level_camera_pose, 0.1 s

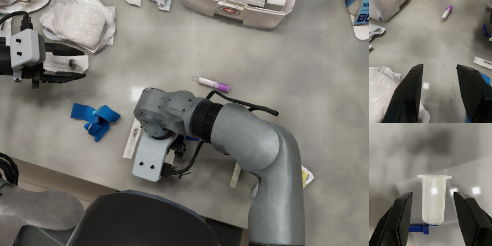R -46 694 -3, 7 91 -41, -94 20 29, 40. L -204 603 153, 87 48 5, 8 -4 -100, 35. Camera 714, -2 100 8, 100 2 0
R488673249507591459406520529040 L449651288587548505508496400035

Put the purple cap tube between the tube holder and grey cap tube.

R489668251504592460407519533040
